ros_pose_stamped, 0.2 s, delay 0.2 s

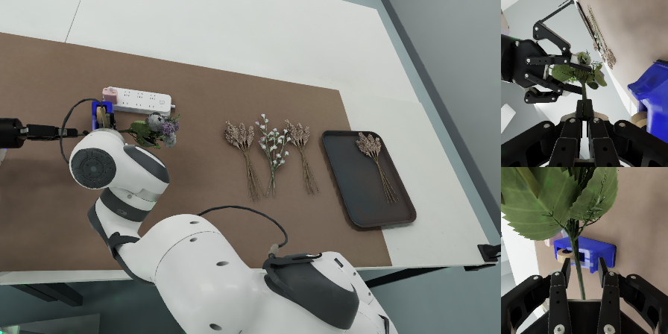R 467 138 124, 70 9 -71, -71 -6 -70, 41. L 464 235 124, 13 -99 0, 48 6 -88, 6. Camera -36 -5 851, 49 -27 -82, -8 -96 27
right_pose: {position: {x: 0.4675, y: 0.1384, z: 0.1245}, orientation: {x: -0.684, y: 0.622, z: -0.248, w: 0.288}}
right_gripper: {position: 0.0405}
left_pose: {position: {x: 0.4639, y: 0.2346, z: 0.1240}, orientation: {x: 0.129, y: 0.694, z: -0.673, w: 0.221}}
left_gripper: {position: 0.0063}

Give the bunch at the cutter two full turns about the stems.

right_pose: {position: {x: 0.4715, y: 0.1423, z: 0.1263}, orientation: {x: -0.687, y: 0.613, z: -0.261, w: 0.291}}
right_gripper: {position: 0.0403}
left_pose: {position: {x: 0.4620, y: 0.2307, z: 0.1260}, orientation: {x: -0.211, y: 0.675, z: -0.695, w: -0.129}}
left_gripper: {position: 0.0000}
